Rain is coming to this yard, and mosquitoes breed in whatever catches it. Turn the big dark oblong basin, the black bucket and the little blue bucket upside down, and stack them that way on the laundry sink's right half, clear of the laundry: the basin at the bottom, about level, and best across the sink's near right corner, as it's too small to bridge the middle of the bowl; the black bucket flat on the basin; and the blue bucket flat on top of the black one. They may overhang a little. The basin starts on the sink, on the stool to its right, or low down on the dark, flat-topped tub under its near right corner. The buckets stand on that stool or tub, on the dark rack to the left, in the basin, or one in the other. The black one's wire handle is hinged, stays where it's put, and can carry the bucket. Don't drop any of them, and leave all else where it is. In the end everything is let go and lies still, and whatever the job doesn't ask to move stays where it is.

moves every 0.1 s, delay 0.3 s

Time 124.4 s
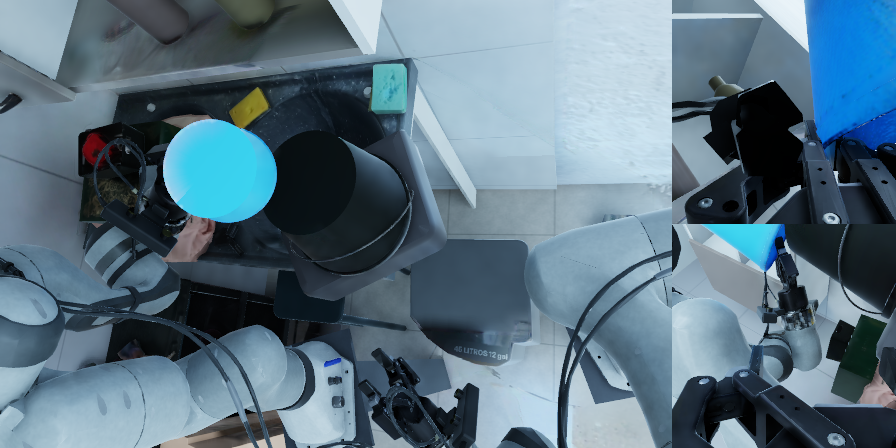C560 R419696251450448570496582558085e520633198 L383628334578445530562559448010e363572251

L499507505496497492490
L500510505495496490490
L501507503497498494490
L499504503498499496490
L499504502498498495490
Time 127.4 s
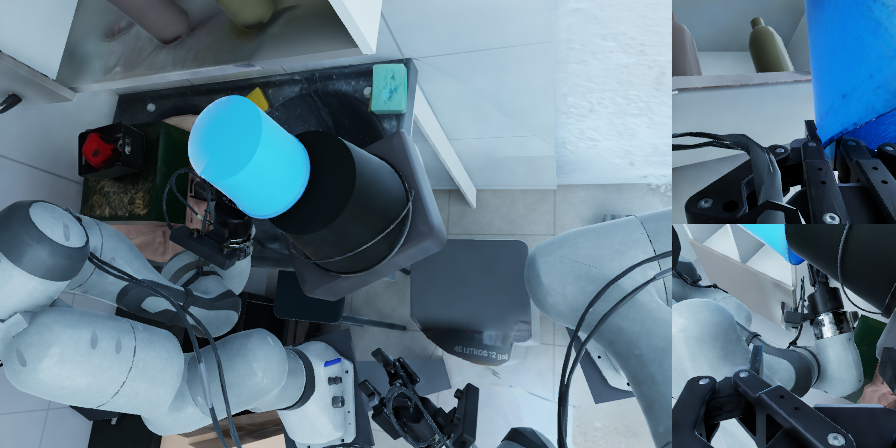C560 R419696251450448570496582558085e520633198 L387646336556435551581532452010e356579274

L502500499501500500514
L502500499501500500513
L502501499500501500513
L501502500500500501505
hold
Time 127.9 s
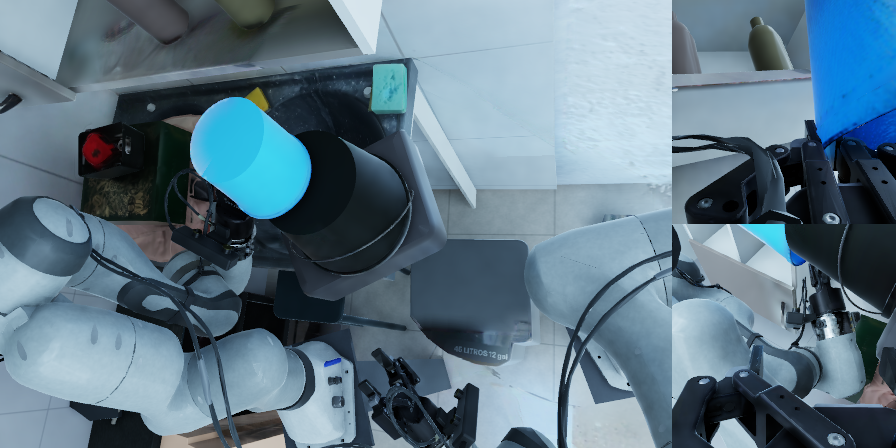C560 R419696251450448570496582558085e520633198 L387646336556434550582533452018e356580276

hold
hold
hold
hold
hold
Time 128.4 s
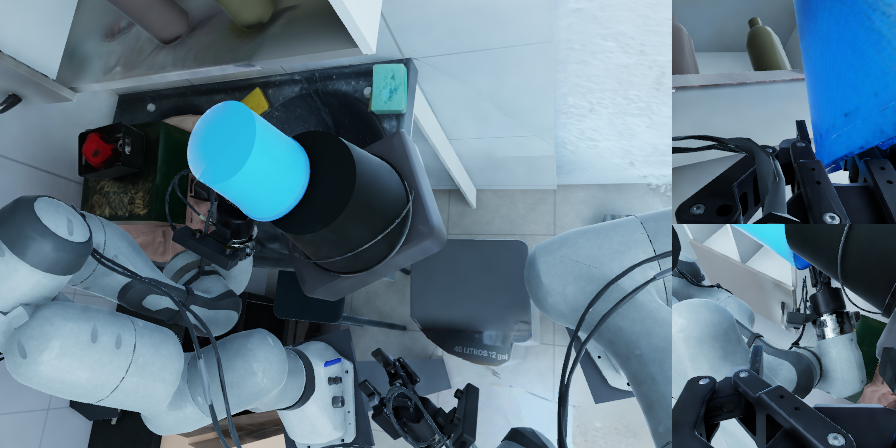C560 R419696251450448570496582558085e520633198 L387647336556435550581533452023e355580276

hold
L499502500501500502500
L499504500503500504500
L497507500506501508509
L496511500508501511509
L494511500509501514510
L495509499510500514500
L496504498510500515500
L497503497510500515500
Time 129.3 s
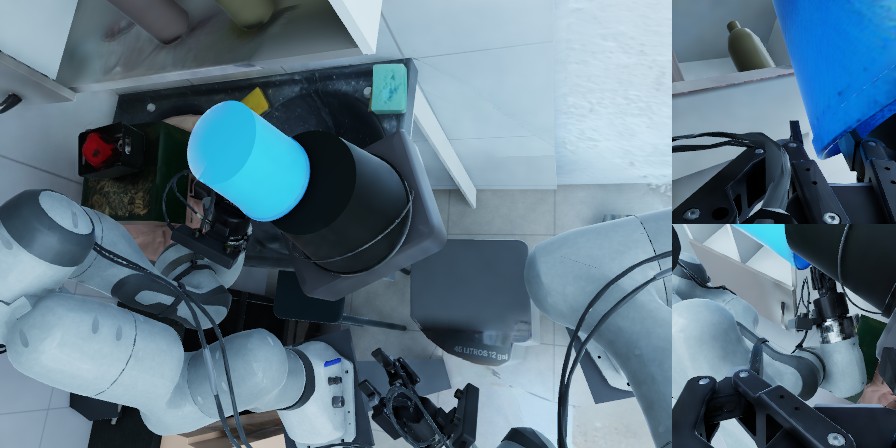C560 R419696251450448570496582558085e520633198 L386651336567440543574552457033e354581278

L497501497510500515500
L497501496510500514500
L497502495510500514500
L497502493510501515500
L497501492510500515500
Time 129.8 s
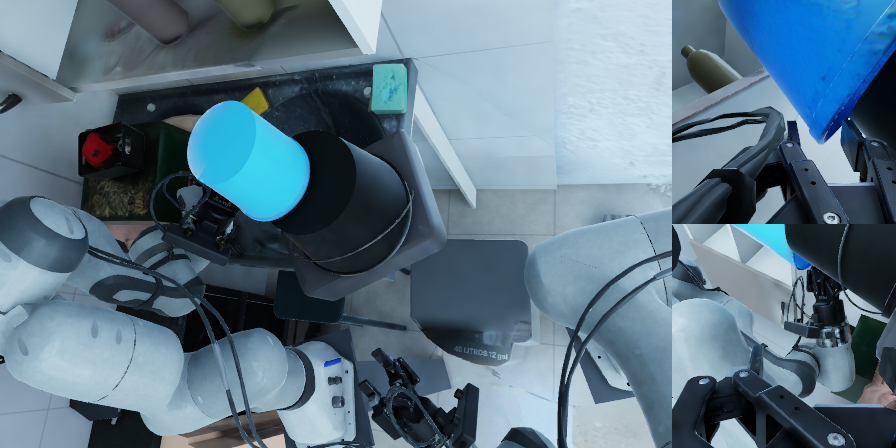C560 R419696251450448570496582558085e520633198 L384653335582453532556577470036e355579273

L498501491510500515500
L501501492510500514500
L504500494510500514500
L507499496509500514500
L510499497509500515500
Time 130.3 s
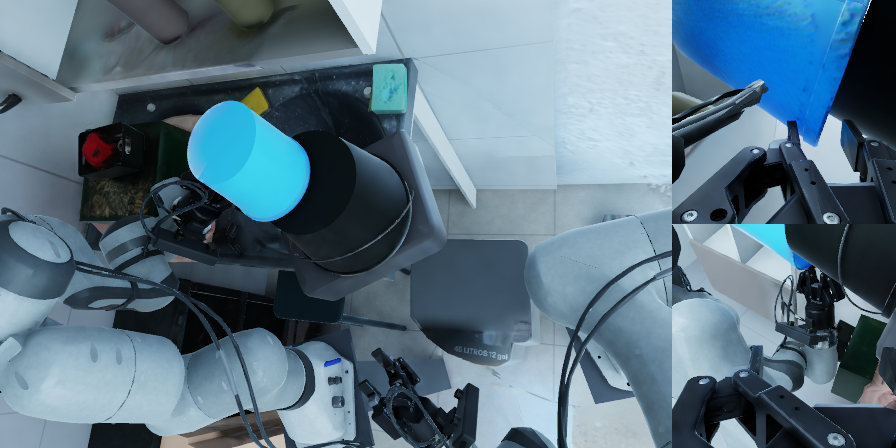C560 R419696251450448570496582558085e520633198 L383654331593472524532594488036e358575263

L512499498510500515500
L511499498510500515500
L510499498509500514500
L509499498508500512500
L508500498506500508500
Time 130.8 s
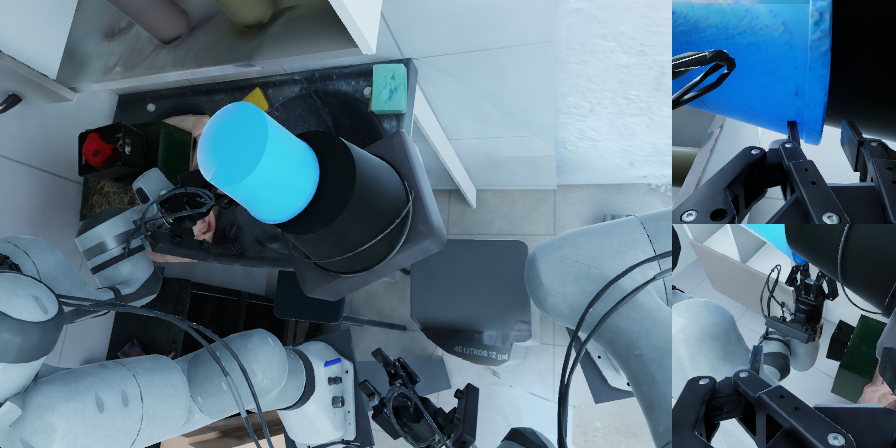C560 R419696251450448570496582558085e520633198 L387653330598494520505600507036e364572248

L507500499506500508500
L507500499507500511500
L507499499505499509500
L506499498503499505500
L504502499502500503500
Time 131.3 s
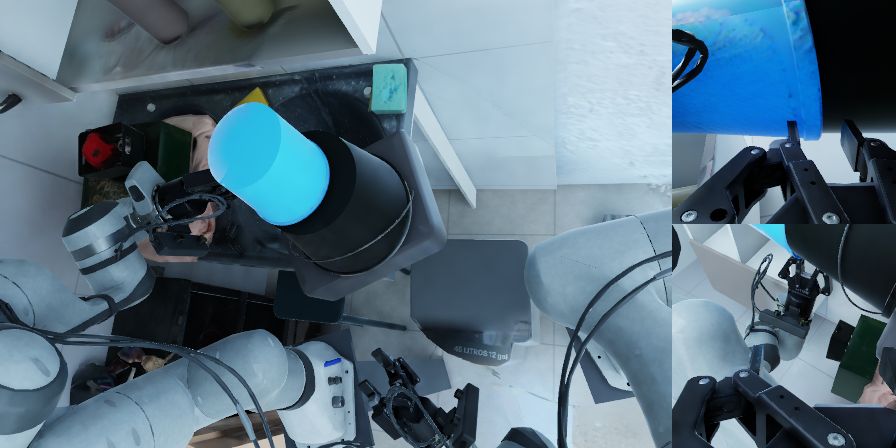C560 R419696251450448570496582558085e520633198 L390653330597510520485597521036e369572236

L502501501
hold
hold
hold
L499500500
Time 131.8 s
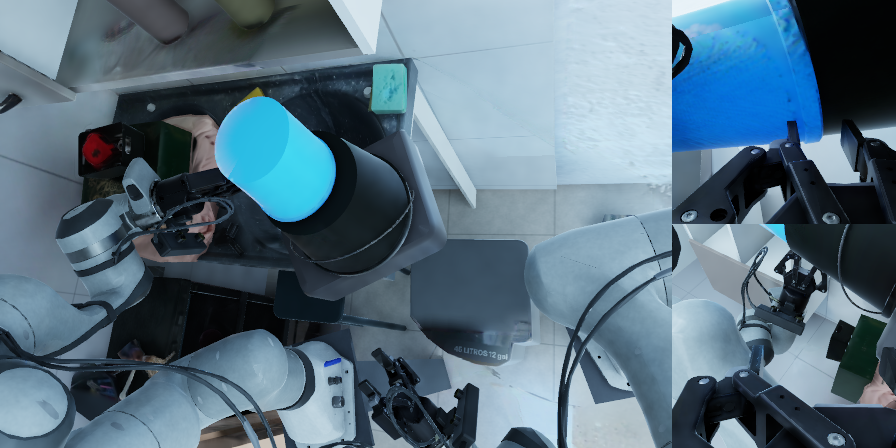C560 R419696251450448570496582558085e520633198 L391653329596515521479595525036e372572230

L496500501
L490500502
L485499504
L479499504
L475499504
L471499501500500500510
L470499498500500500510
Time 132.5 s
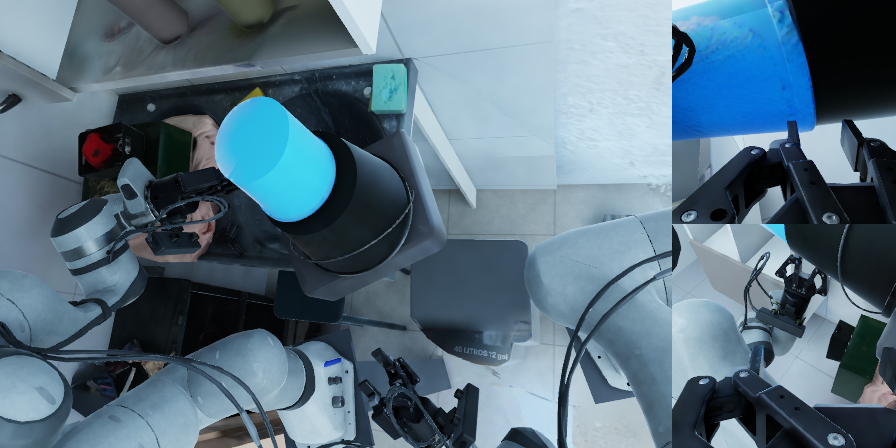C560 R419696251450448570496582558085e520633198 L386653331596516522479595524036e370572233

L469499493501501499522
L470500491501501499514
L481500495500501500512
L485499495500500500518
L486499493500500500515
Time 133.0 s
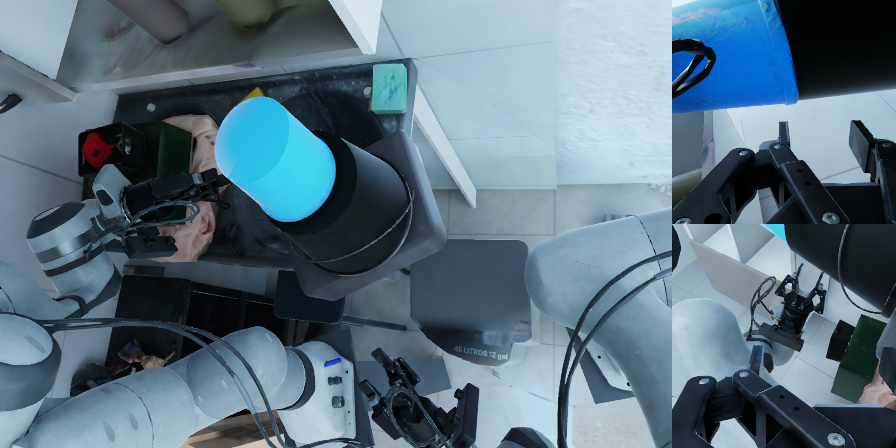C560 R419696251450448570496582558085e520633198 L370653329596515522480595524057e366572240

L482499492500500499512
L488499495
L492500497500501500509
L492500497500500500509
L492498496500500500507
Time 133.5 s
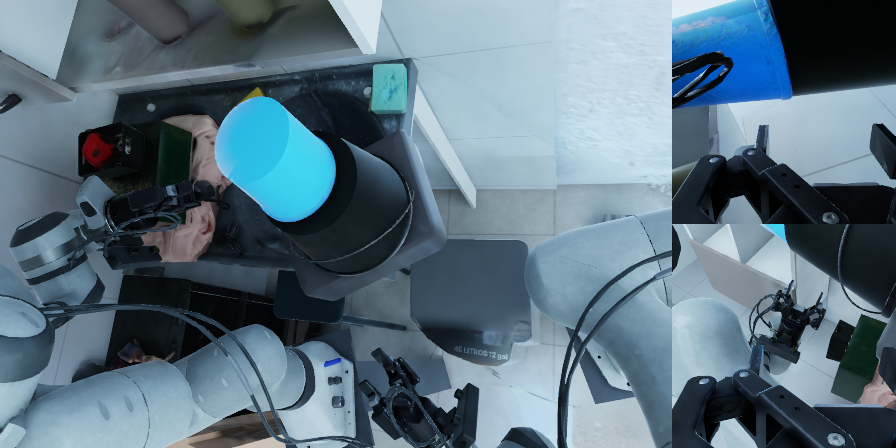C560 R419696251450448570496582558085e520633198 L363653326596515522480595524075e363572244

L493499497
L494500498
L493500498
L493499497
L496499498
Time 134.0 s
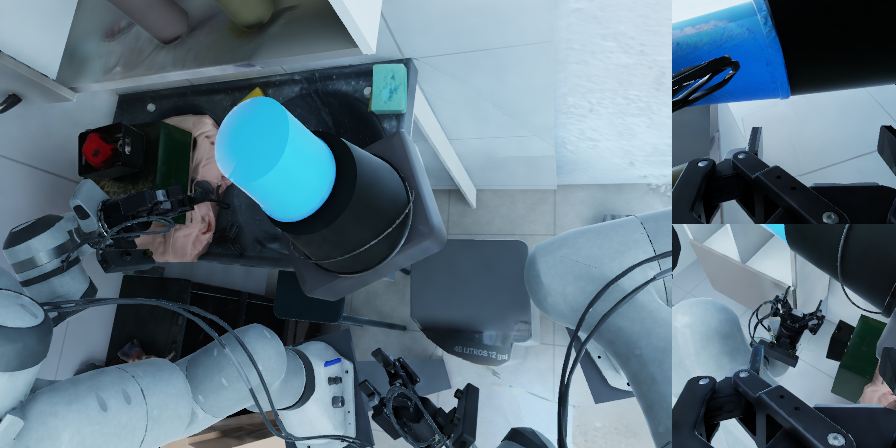C560 R419696251450448570496582558085e520633198 L359653325596516521479595524084e362572245

L498499499
hold
hold
hold
hold
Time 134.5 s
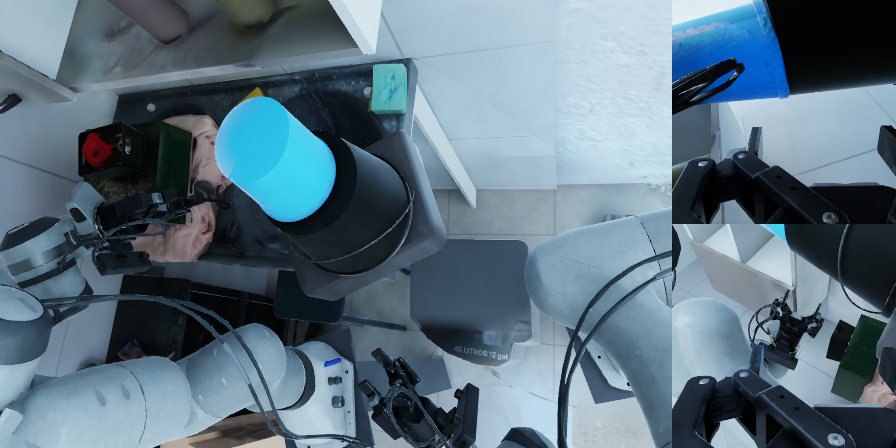C560 R419696251450448570496582558085e520633198 L358653324596515521479595524084e361572246

hold
hold
hold
hold
hold
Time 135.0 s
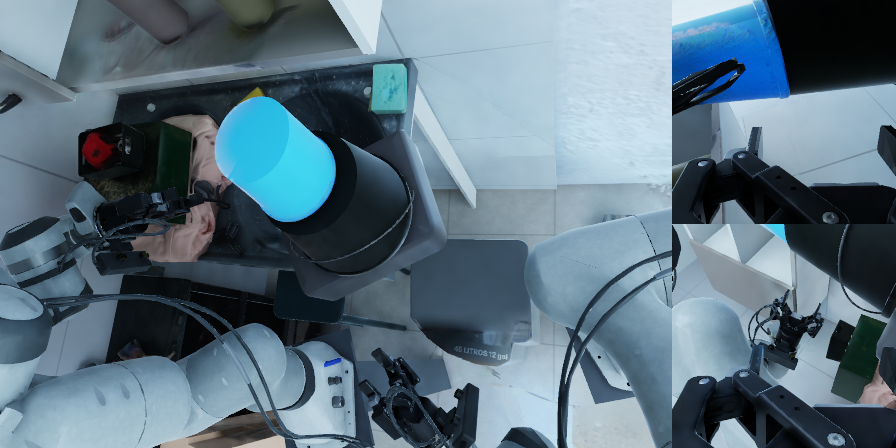C560 R419696251450448570496582558085e520633198 L358653324597515521480595524084e361572246

hold
hold
hold
hold
hold
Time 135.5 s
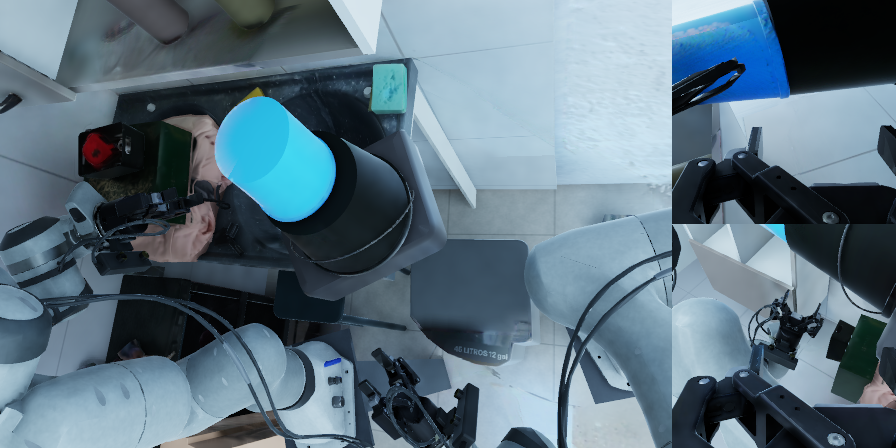C560 R419696251450448570496582558085e520633198 L358653324597515521480595524084e361572246

done
